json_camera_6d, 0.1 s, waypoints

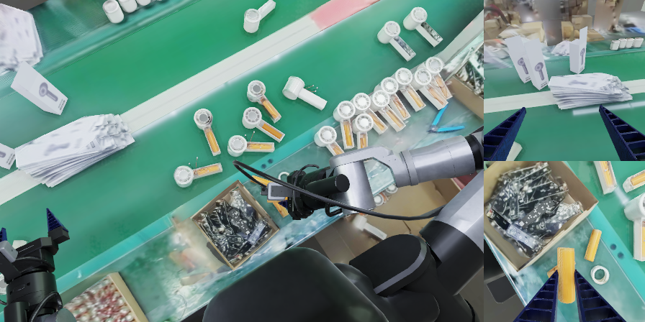R 108 104 909, -46 23 86, 0 -97 26, 23. L -513 144 773, -44 -75 50, 90 -41 17, 103. Camera 1023, 0 -27 -96
{"right": {"position": [0.108, 0.104, 0.909], "rotation": [-0.885, -0.121, -0.449, 0.001, -0.966, 0.258], "gripper": 0.023}, "left": {"position": [-0.513, 0.144, 0.773], "rotation": [-0.075, -0.520, -0.851, 0.895, -0.411, 0.172], "gripper": 0.103}}

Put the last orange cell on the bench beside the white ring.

{"right": {"position": [0.155, 0.089, 0.947], "rotation": [-0.883, -0.173, -0.437, 0.061, -0.964, 0.259], "gripper": 0.000}, "left": {"position": [-0.513, 0.143, 0.773], "rotation": [-0.074, -0.520, -0.851, 0.895, -0.411, 0.173], "gripper": 0.103}}
